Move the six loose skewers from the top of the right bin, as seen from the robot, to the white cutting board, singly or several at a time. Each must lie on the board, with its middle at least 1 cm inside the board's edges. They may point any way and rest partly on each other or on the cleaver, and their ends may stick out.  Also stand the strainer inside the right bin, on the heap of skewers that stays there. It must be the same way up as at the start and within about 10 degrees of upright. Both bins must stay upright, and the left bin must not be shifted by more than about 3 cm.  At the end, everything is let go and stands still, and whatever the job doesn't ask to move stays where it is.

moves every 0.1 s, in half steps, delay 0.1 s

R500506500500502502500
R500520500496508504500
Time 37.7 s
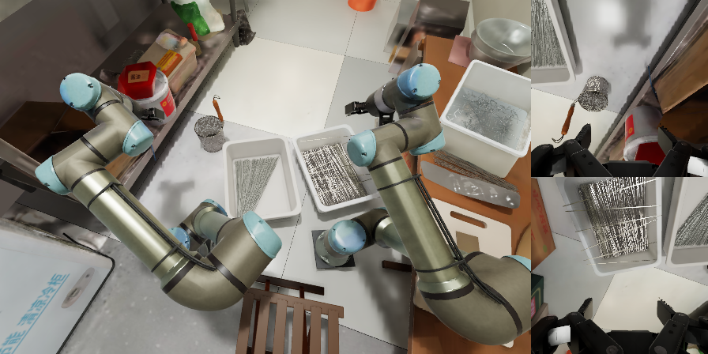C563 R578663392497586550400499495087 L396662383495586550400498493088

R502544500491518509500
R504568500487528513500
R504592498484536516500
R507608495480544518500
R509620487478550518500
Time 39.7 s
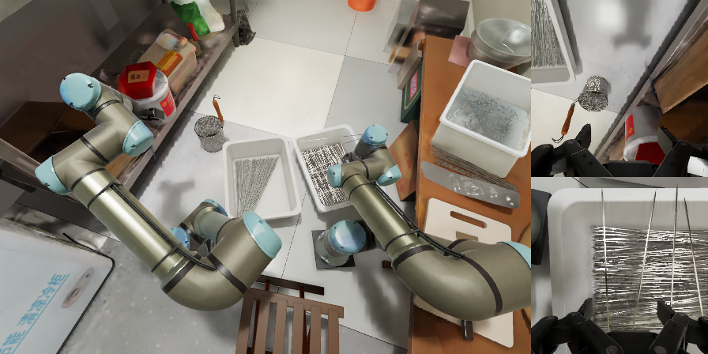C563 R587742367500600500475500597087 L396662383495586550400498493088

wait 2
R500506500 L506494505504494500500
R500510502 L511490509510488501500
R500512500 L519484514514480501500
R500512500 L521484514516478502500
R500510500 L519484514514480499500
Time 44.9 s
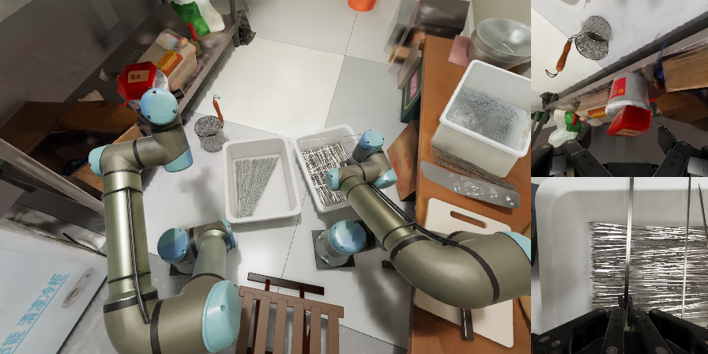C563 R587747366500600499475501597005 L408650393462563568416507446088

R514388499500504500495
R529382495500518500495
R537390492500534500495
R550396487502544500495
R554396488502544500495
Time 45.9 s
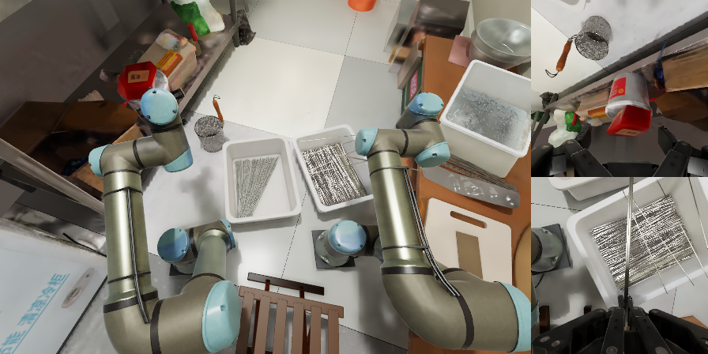C563 R605700362500600500523500597005 L408650393462563568416507446088

R558400484500542500495
R554408486500540500495
R550416487500536500495
R529450493500522500495
R512478497502510500495
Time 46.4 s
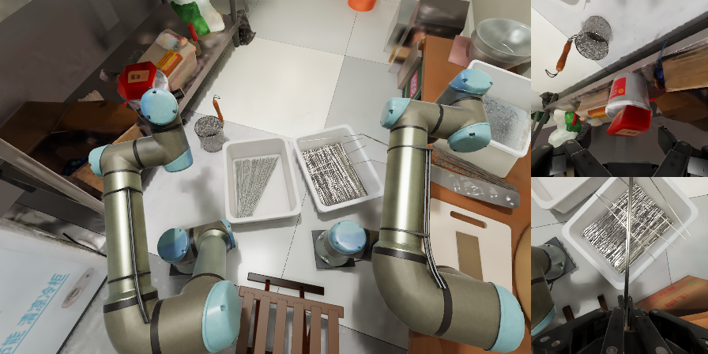C563 R618680358500600499551501586005 L408650393462563568416507446088

hold
hold
hold
hold
R507500493500504498495
R522504478500516500495
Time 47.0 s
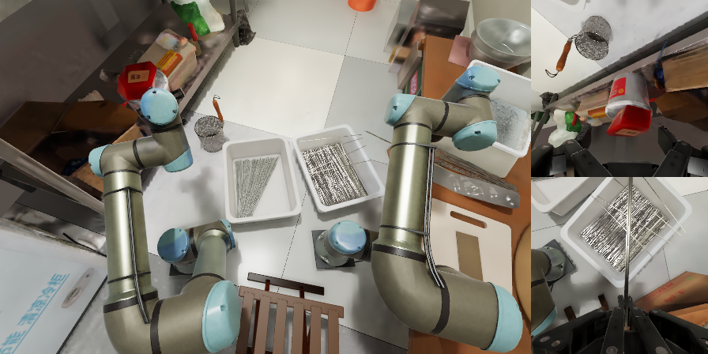C563 R618679358499600500554500584005 L408650393462563568416507446088

R545510455500532500495
R564518428500550500495
R577524404500564500495
R581526380500576500495
R577528361500582500495
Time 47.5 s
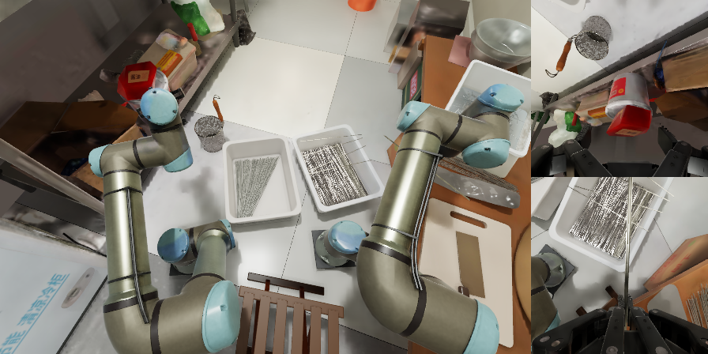C563 R633683341500600500582500557005 L408650393462563568416507446088

R564530350500586500495
R551532343500588500495
R535530343500588500495
R518528351500582500495
R504526368500572500495
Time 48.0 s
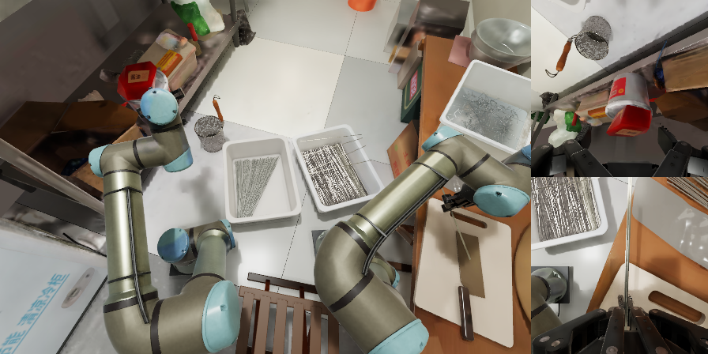C563 R643689306500600500600500492005 L408650393462563568416507446088

R496522387500560500495
R493518415500546500495
R494510447500530500495
R496506477500514500495
R498500496
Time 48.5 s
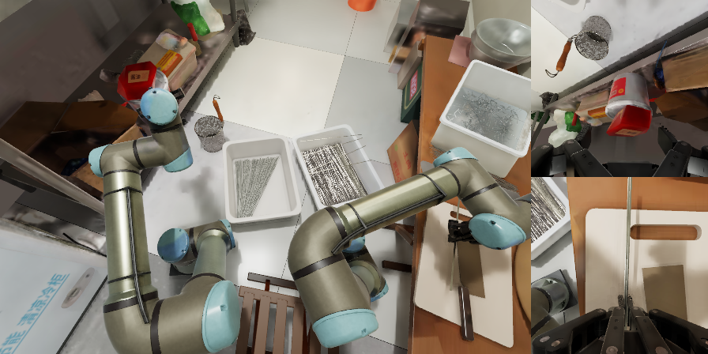C563 R642693288500600500591500459005 L408650393462563568416507446088

hold
hold
hold
R496512483
R485538454
R480548444
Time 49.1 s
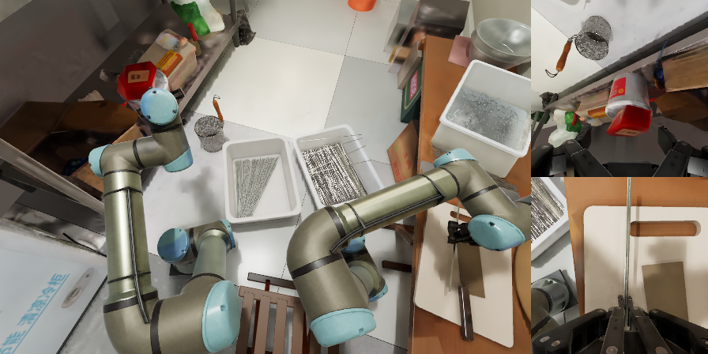C563 R642694287500600500591500459005 L408650393462563568416507446088

R486532462
R497508490
hold
hold
hold
R500500500500500500540
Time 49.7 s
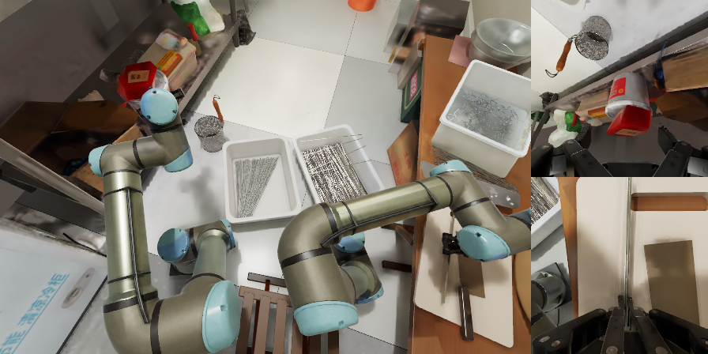C563 R640699281500600500591500459005 L408650393462563568416507446088

R500500500500500500540
R500476500500500500540
R500454502500500500540
R499422524500492500540
R497410546500482500537
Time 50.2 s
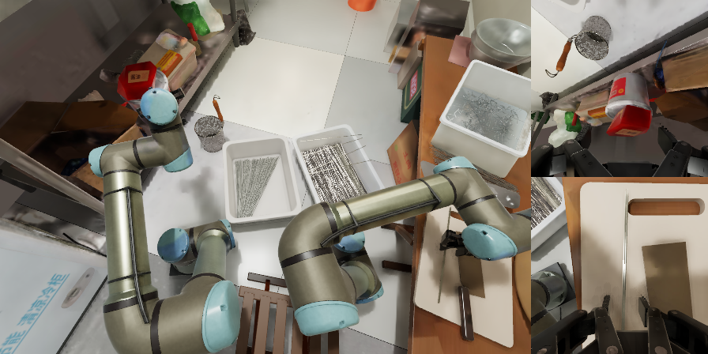C563 R639694281500600500591500459048 L408650393462563568416507446088

R494410580500468500525
R492422596500462500513
R490430610500458500500
R491428608500458500500
R490430610500456500500
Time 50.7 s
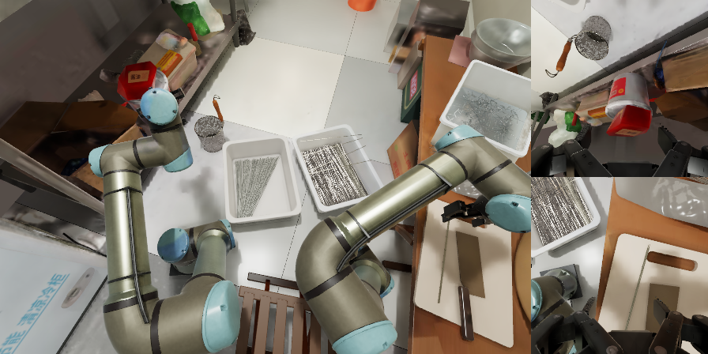C563 R638675300500600500599500484079 L408650393462563568416507446088

R490430610500456500500
R490430610500458500500
R490430610500458500500
R491434602500460500500
R492442592500462500500
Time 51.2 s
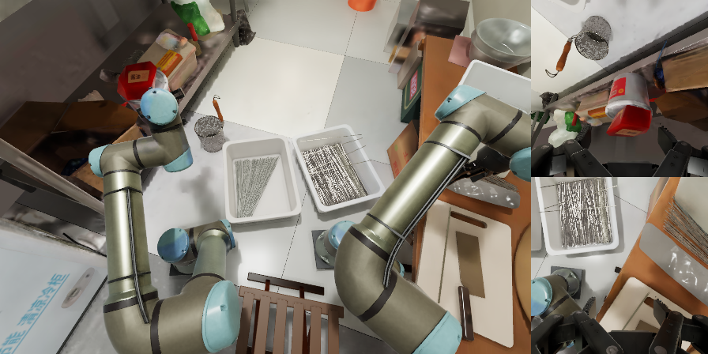C563 R636659325500600500598500518079 L408650393462563568416507446088

R496466554498478500500
R498486522500492500500
hold
hold
hold
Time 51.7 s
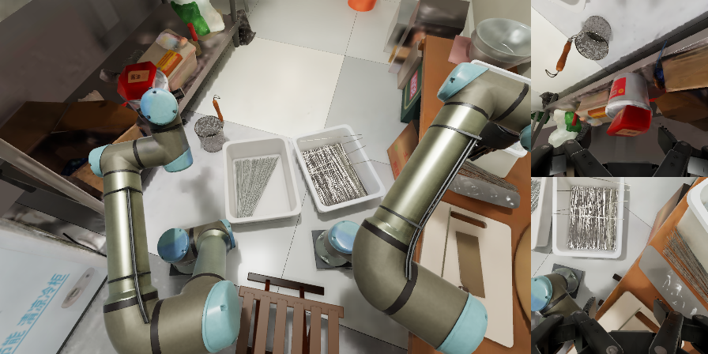C563 R635653335500600500595500530079 L408650393462563568416507446088

hold
R501508510500496500500
R502530538500484500500
R500560580500468500500
R489596620498452500500
R472624648498440500500
R449652661500428500500
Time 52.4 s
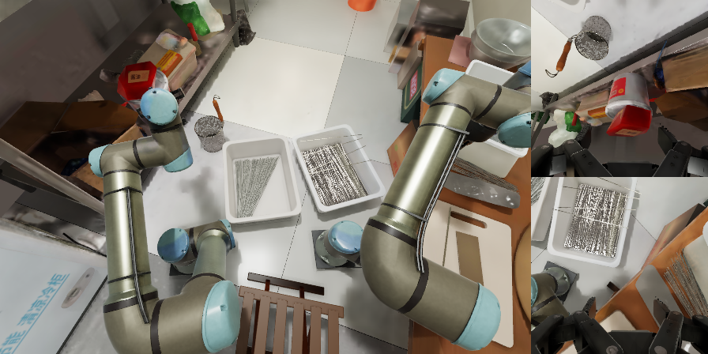C563 R633668354500600500584500554079 L408650393462563568416507446088

R422672663500420500500
R395686652500414500500
R371692631498412500500
R358692602500412500500
R354684571500416500500
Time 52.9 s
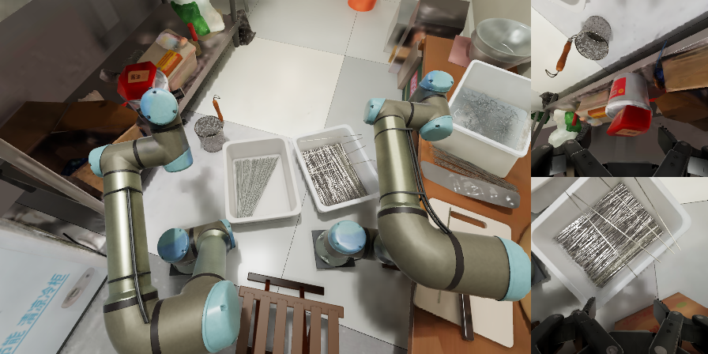C563 R613705384500600500539500592079 L408650393462563568416507446088

R359668539500422500500
R374646515498430500500
R396620497498442500500
R424588492500456500500
R453554491500472500500
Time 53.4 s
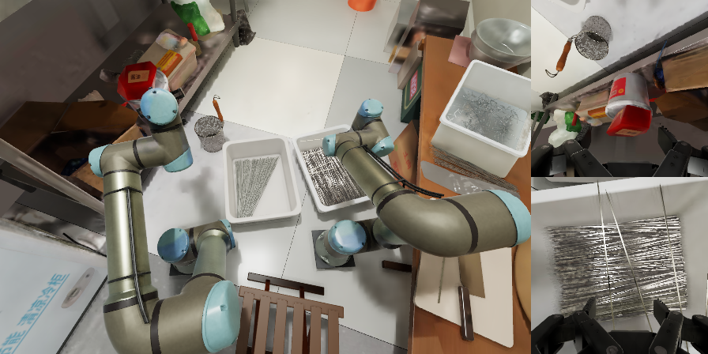C563 R584739391500600500484500599079 L408650393462563568416507446088

R480524496500488500500
R494506499
hold
hold
hold
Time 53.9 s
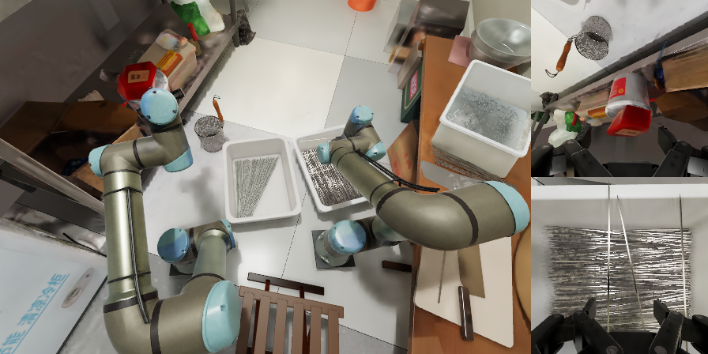C563 R580744390500600500476500597079 L408650393462563568416507446088

R500514500
R500540498
R500550498
R500534498
R498510500
hold
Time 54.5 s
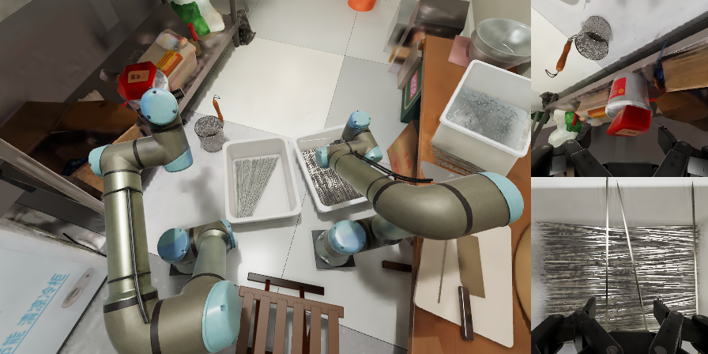C563 R580750390500600500476500597079 L408650393462563568416507446088

hold
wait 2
R500500498500500500460
R500498498500500500460
R500496500500500500460
R500494500500500500460
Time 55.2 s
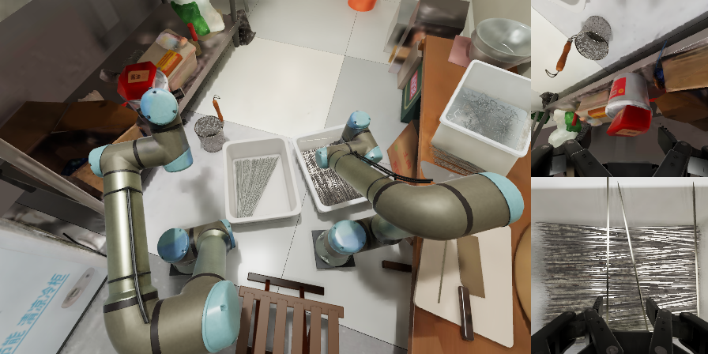C563 R580750389500600500476500597046 L408650393462563568416507446088

R500494502500500500460
R500494502500500500463
R500494502500500500478
R500494502500500500493
R500472502502500500495
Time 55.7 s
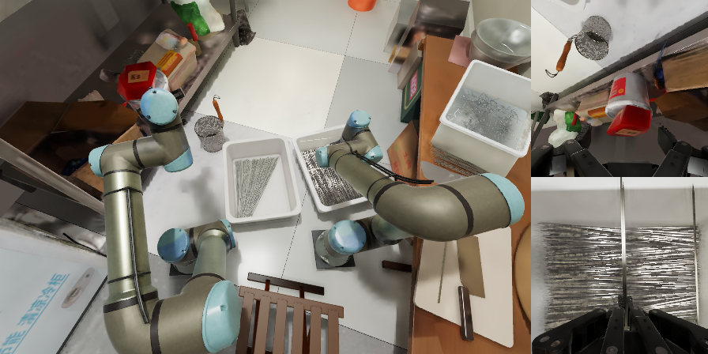C563 R580750389500600499476501597005 L408650393462563568416507446088

R500450502502500500495
R506416497502500500495
R513400493
R528390481500512500495
R539394472500526500495
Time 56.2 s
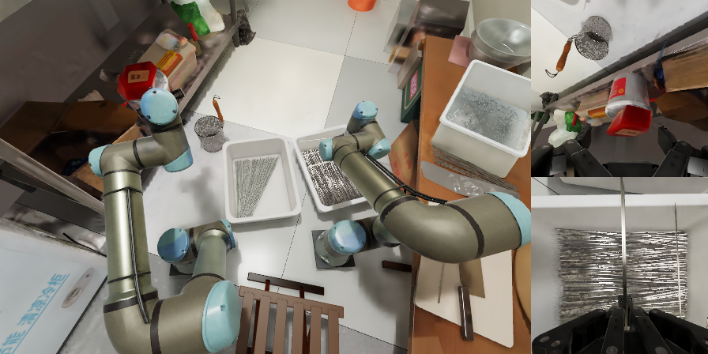C563 R582732388500600499477501597005 L408650393462563568416507446088

R553402459500538500495
R557406456502538500495
R562410450502538500495
R562412450502538500495
R564412450500538500495
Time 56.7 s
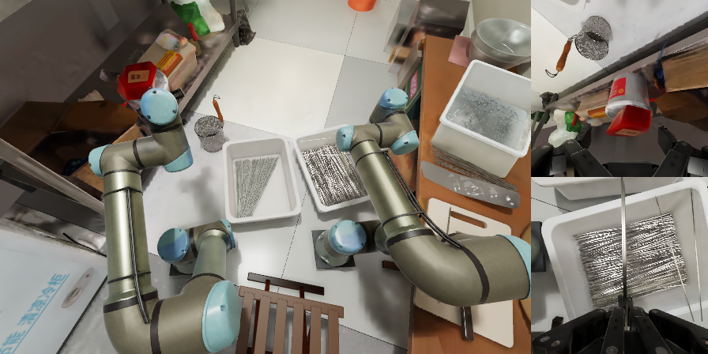C563 R593713378500600500504500600005 L408650393462563568416507446088

R564412450500538500495
R562412450500538500495
R562412450502538500495
R562410450500538500495
R564410448500538500495
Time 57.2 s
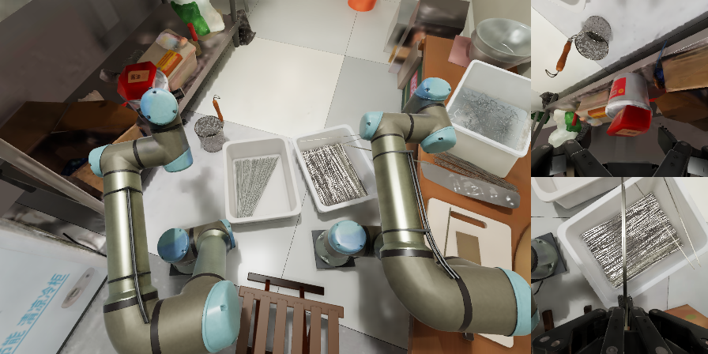C563 R608694367500600500533501594005 L408650393462563568416507446088

R557420454500534500495
R553430459500530500495
R531458477500518500495
R513480489500508500495
hold
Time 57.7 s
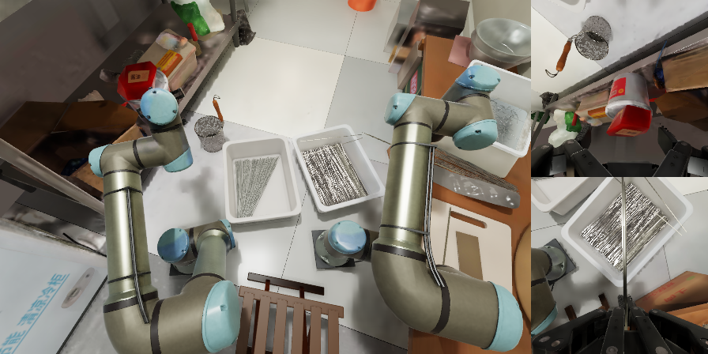C563 R618678358500600499553501585005 L408650393462563568416507446088

hold
R505502494500504500495
R520506478500514500495
R541514454500530500495
R560522428500546500495
R569528403500558500495
R571534381500568498495
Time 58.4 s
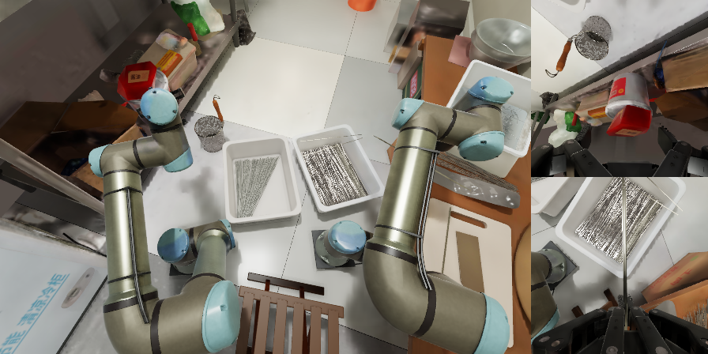C563 R626681349499600499569501572005 L408650393462563568416507446088

R567536362502576498495
R556540349500580498495
R543540340500584500495
R525542340500582500495
R511540344500580500495
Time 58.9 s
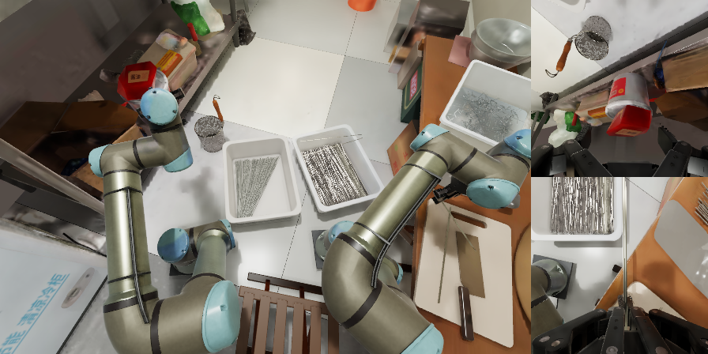C563 R639690316500600500598500519005 L408650393462563568416507446088

R495538357500574500495
R487534374500566500495
R483528398500556500495
R482522424500542500495
R487514454500526500495
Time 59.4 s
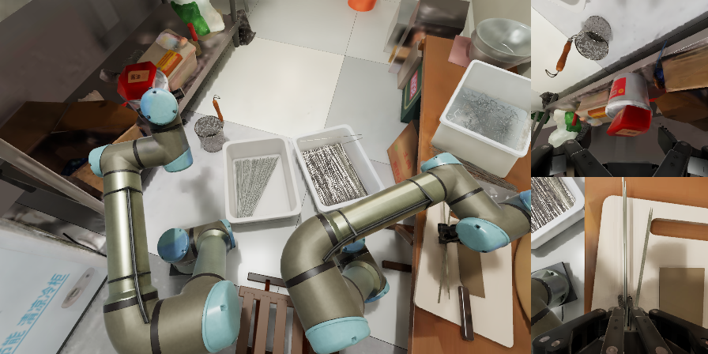C563 R637698286499600500593500464005 L408650393462563568416507446088

R492506479500512500495
R498502496
hold
hold
hold
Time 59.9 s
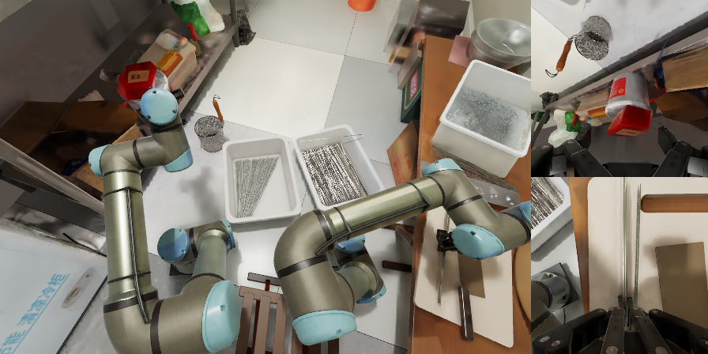C563 R636699283499600500591500459005 L408650393462563568416507446088

R500498500502500498540
R500498500500500498540
R500476500500500500540
R500454502500500500540
R502424522500490500540
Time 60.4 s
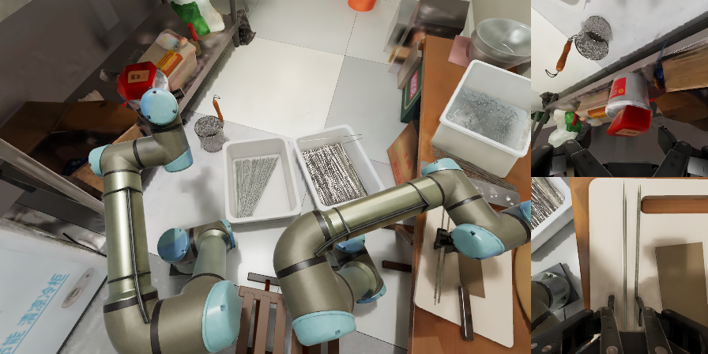C563 R636697283500600500591500459036 L408650393462563568416507446088

R500412542500482500537
R500412574500468500524
R498422590500462500512
R499430606500456500500
R499430606500458500500
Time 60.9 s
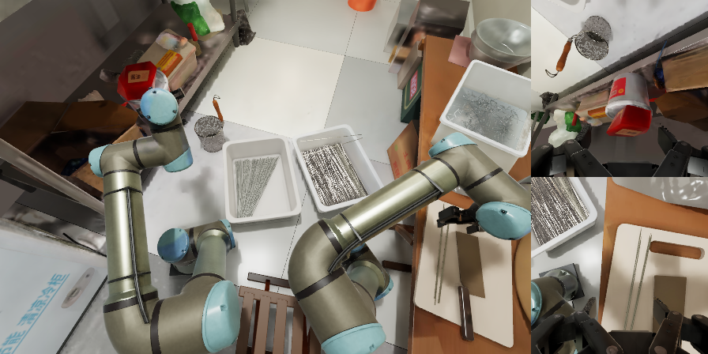C563 R636677299500600500598500481078 L408650393462563568416507446088

R499432606502458500500
R497432604502458500500
R497432606500456500500
R497430606500456500500
R500436599500458500500
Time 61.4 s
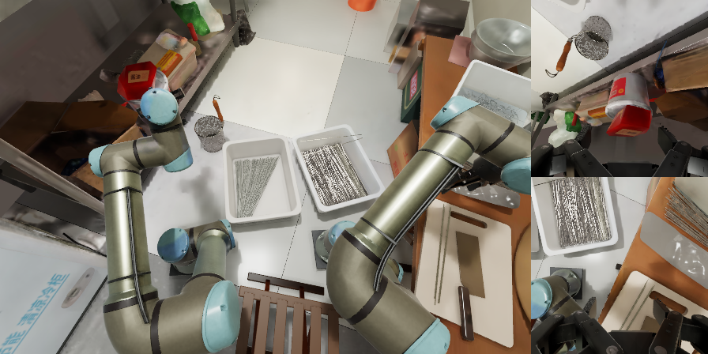C563 R635662324500600500599500515078 L408650393462563568416507446088

R499442588500464500500
R498466554500478500500
R500484522500492500500
hold
hold
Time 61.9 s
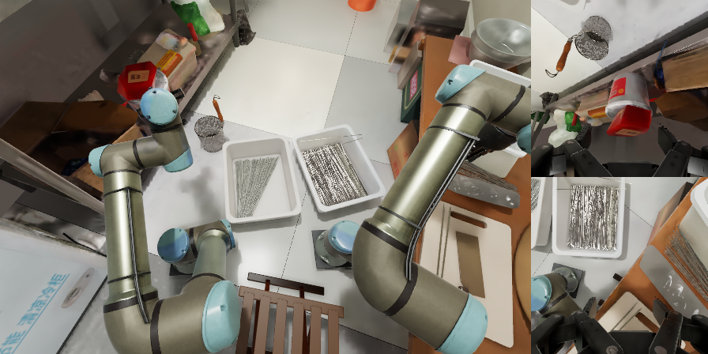C563 R635655335500600499595501531078 L408650393462563568416507446088

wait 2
R503506512500496500500
R509524545500488500500
R514552594500476500500
R511582642500464500500
R499612679500454500500
R476638703500446500500
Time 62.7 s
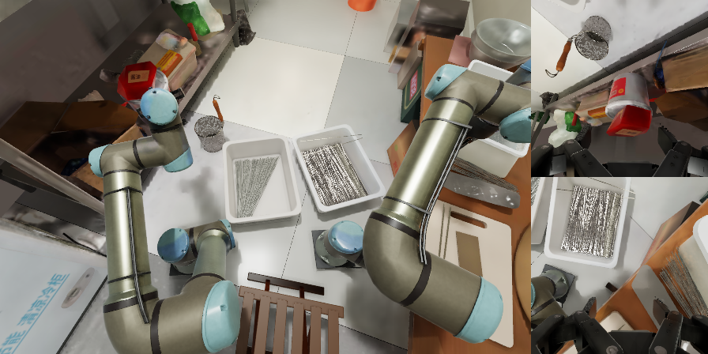C563 R637667358500600500587500549078 L408650393462563568416507446088

R449660712500440500500
R419676711500436500500
R393688696500434500500
R369692671500434500500
R354690639500436500500
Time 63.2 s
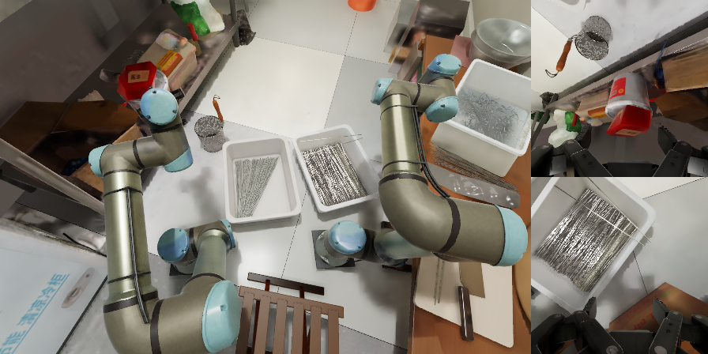C563 R618707403500600500553500585078 L408650393462563568416507446088

R352676607500440500500
R359658574498448500500
R378630547498456500500
R407600526498466500500
R442560514500478500500
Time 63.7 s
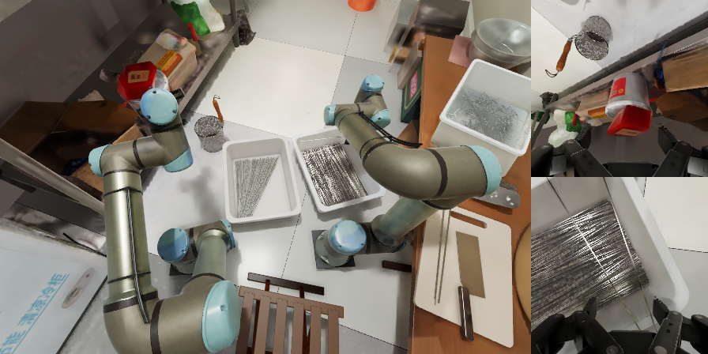C563 R590738420500600500519500598078 L408650393462563568416507446088

R476528503500492500500
R494508499
hold
hold
hold
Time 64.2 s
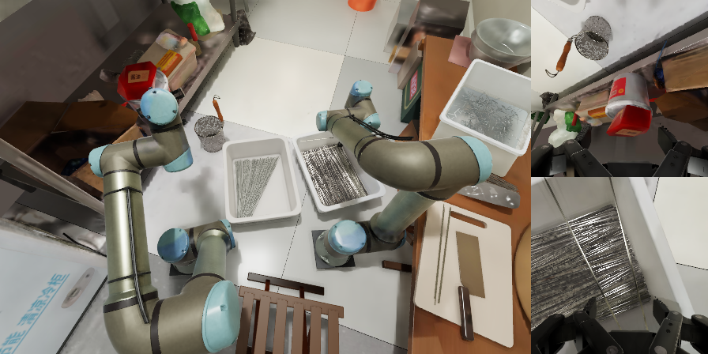C563 R585744421500600500513500599078 L408650393462563568416507446088

R500514500
R500540498500504500500
R500550498
R500532498
R500508500
hold
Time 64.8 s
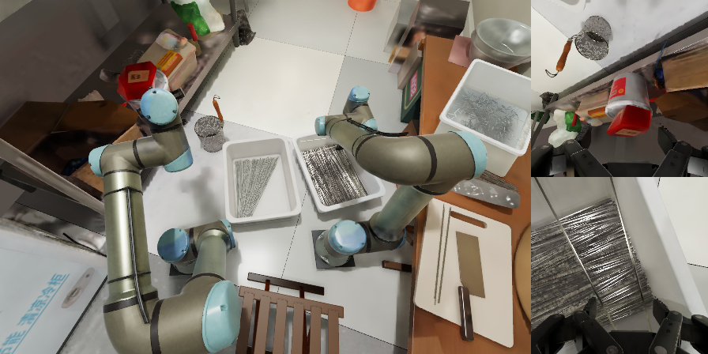C563 R585750421500600500514500599078 L408650393462563568416507446088

hold
hold
R500498500500502500460
R500496500500502500460
R500496500500500500460
R500494502500500500460
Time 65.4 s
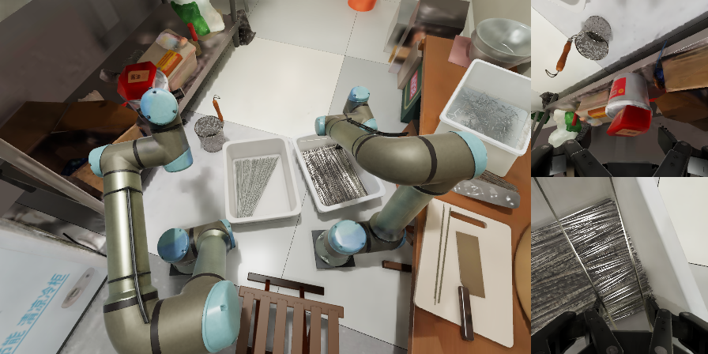C563 R586750421500600499515501599045 L408650393462563568416507446088

R500494502500500500460
R500494500500500500464
R500496500502500500480
R500496500502500500494
R500472500
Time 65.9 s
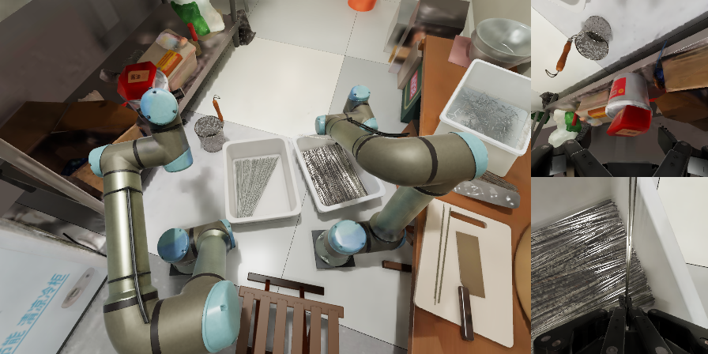C563 R585749421500600500514500599002 L408650393462563568416507446088

R500450498
R505414490
R510398481
R523390458500508500497
R532400443500514500497
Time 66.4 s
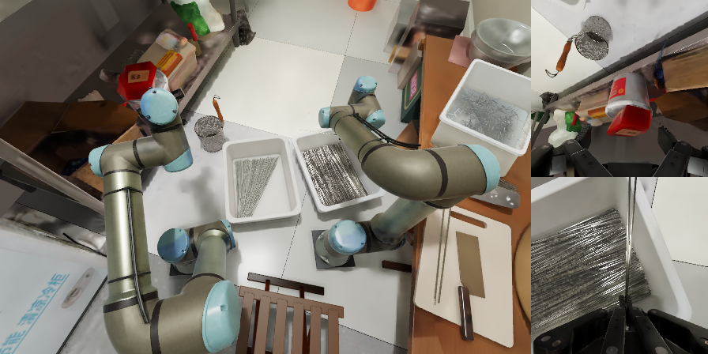C563 R587734418500600500515500599002 L408650393462563568416507446088

R542412424500518500497
R545418420500518500497
R545424414500518500497
R546428412500518500497
R546428412500516500497
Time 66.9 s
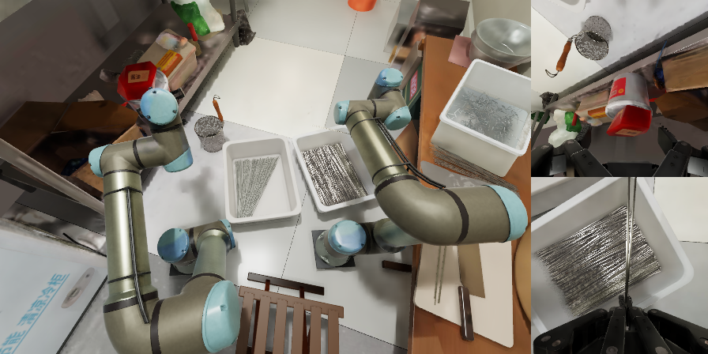C563 R596714401500600499528501596002 L408650393462563568416507446088

R546428412500516500497
R546426412500516500497
R546424412502518498497
R545424414502518498497
R547424415502518498497
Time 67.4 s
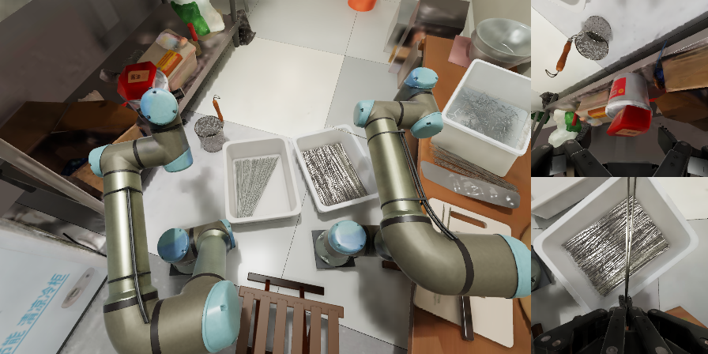C563 R606698381500600499540501592002 L408650393462563568416507446088

R547426415500516500497
R548426413500516500497
R542432422500514500497
R538438430500514500497
R523464458500508500497
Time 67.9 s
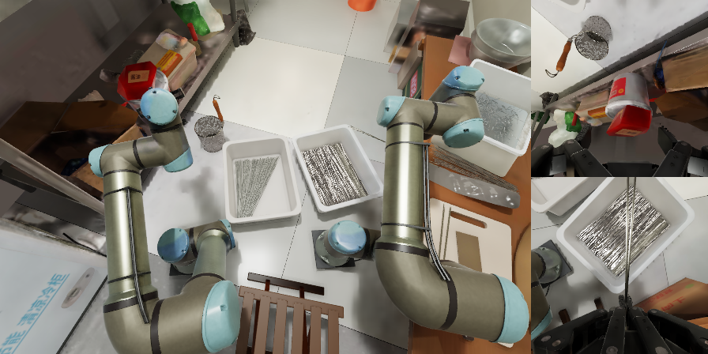C563 R616682362500600500551500586002 L408650393462563568416507446088

R510484483
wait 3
R505502494500504500497
R521508476500514500497
R542514446500530500497
R559522416500546500497
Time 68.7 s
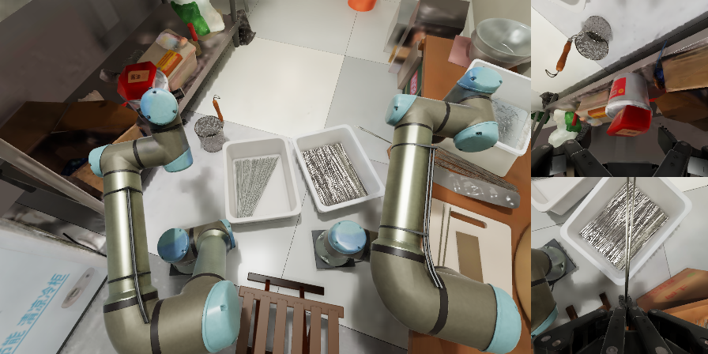C563 R620679356500600500557500582002 L408650393462563568416507446088

R566528388500558500497
R565534366500568500497
R558536347500576500497
R546540334500582500497
R528542328500582500497
